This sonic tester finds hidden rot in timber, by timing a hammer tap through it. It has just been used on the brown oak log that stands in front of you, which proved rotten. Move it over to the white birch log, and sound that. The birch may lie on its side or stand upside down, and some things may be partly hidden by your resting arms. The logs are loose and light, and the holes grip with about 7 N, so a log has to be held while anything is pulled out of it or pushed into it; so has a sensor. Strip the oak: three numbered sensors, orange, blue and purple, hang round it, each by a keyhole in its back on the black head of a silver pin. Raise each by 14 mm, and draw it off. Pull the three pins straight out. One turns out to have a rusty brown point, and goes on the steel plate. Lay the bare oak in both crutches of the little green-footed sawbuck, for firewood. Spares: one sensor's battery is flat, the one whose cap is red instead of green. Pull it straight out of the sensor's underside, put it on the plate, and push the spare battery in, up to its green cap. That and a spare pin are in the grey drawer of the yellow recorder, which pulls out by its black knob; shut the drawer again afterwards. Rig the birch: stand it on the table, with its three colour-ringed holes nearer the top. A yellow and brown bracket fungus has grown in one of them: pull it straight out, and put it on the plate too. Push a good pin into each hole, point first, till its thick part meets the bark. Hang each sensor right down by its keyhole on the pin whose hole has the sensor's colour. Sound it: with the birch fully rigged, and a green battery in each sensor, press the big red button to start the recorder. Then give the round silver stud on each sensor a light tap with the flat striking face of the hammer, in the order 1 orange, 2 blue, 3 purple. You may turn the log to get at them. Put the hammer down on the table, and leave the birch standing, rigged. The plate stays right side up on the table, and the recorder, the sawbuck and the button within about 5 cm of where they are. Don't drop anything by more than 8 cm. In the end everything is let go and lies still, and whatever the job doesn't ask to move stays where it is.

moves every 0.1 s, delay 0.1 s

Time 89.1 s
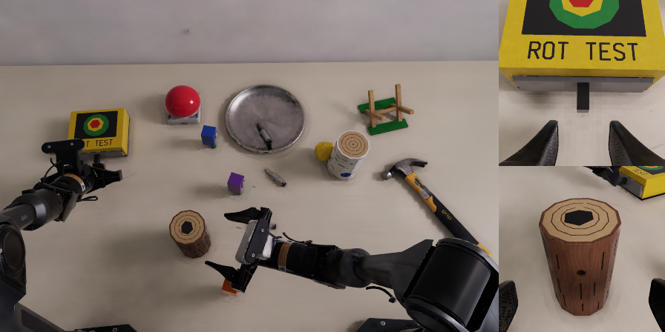C565 R488695300414541530533501594095 L414708346494575565600501508036

R494504501
R494505501
R493505502
R492505502
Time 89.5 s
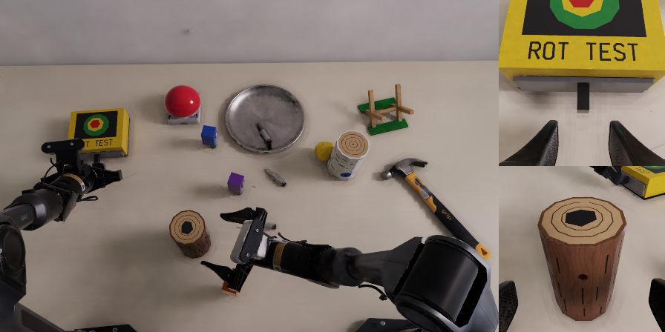C565 R486697300414541530534501594095 L414708346494575565600501508036

R495503501
R497502500
hold
hold
